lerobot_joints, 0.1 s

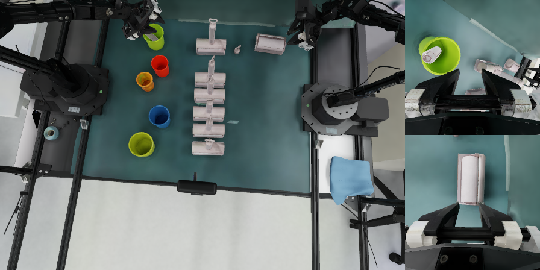R joints -75 -8 48 39 48 -100, 247 -299 77, 2 49 -87, 100 -4 0, 35. L joints 42 -17 49 -17 18 -61, 220 183 130, 35 -53 -77, 33 -70 63, 40. Camera -315 -9 901, 20 1 -98, 8 -100 1
{"right_j1.pos": -75.1, "right_j2.pos": -8.3, "right_j3.pos": 47.6, "right_j4.pos": 39.2, "right_j5.pos": 47.7, "right_j6.pos": -99.7, "right_grip.pos": 53, "left_j1.pos": 41.8, "left_j2.pos": -16.8, "left_j3.pos": 49.4, "left_j4.pos": -17.0, "left_j5.pos": 18.3, "left_j6.pos": -61.3, "left_grip.pos": 61}

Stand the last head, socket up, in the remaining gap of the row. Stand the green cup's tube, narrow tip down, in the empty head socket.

{"right_j1.pos": -75.2, "right_j2.pos": -8.2, "right_j3.pos": 47.6, "right_j4.pos": 39.3, "right_j5.pos": 47.7, "right_j6.pos": -99.7, "right_grip.pos": 55, "left_j1.pos": 45.5, "left_j2.pos": -17.2, "left_j3.pos": 46.8, "left_j4.pos": -17.6, "left_j5.pos": 25.8, "left_j6.pos": -68.8, "left_grip.pos": 61}
